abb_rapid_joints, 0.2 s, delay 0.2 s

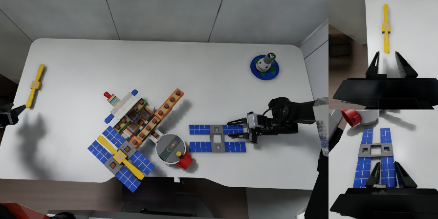R joints -9 143 -73 29 63 -106, 347 -211 11, -3 87 -50, 100 4 1, 36. L joints 45 123 -52 -20 -34 34, 360 564 62, 71 -2 -71, -2 -100 0, 41. Camera 178 23 690, 32 2 -95, 8 -100 0
T_ROB_R: MoveAbsJ [-8.5,142.5,-72.8,29.1,62.7,-106.3], vmax, fine, tool0;
T_ROB_R: g_MoveTo 35.9;
T_ROB_L: MoveAbsJ [44.5,123.4,-51.7,-20.3,-34.1,34.3], vmax, fine, tool0;
T_ROB_L: g_MoveTo 40.9;

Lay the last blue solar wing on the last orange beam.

T_ROB_R: MoveAbsJ [-8.6,141.5,-73.5,31.5,62.6,-106.4], vmax, fine, tool0;
T_ROB_R: g_MoveTo 0.0;
T_ROB_L: g_MoveTo 41.7;
